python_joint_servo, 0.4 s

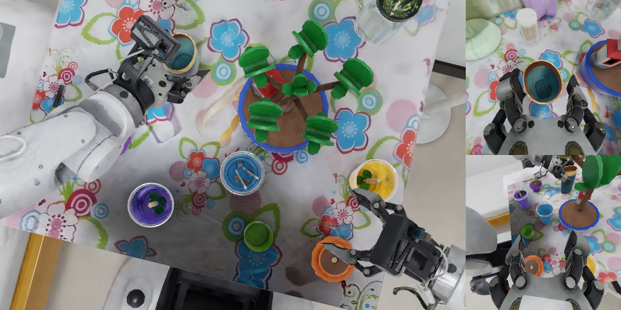R joints -5 -11 -35 -120 -40 -19 -12, 270 -114 173, 21 89 -41, 96 -28 -10, 84. L joints 60 -39 -28 -96 36 16 -4, 478 188 84, 78 -37 -50, -43 -90 0, 84. Camera 281 65 849, 6 0 -100, 24 -97 2
right.servo_j([-0.079, -0.189, -0.604, -2.103, -0.697, -0.335, -0.209])
right.gripper.move(0.084)
left.servo_j([1.041, -0.685, -0.487, -1.667, 0.621, 0.271, -0.064])
left.gripper.move(0.084)

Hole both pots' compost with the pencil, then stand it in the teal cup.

right.gripper.move(0.085)
left.servo_j([1.070, -0.621, -0.492, -1.743, 0.607, 0.291, -0.054])
left.gripper.move(0.085)
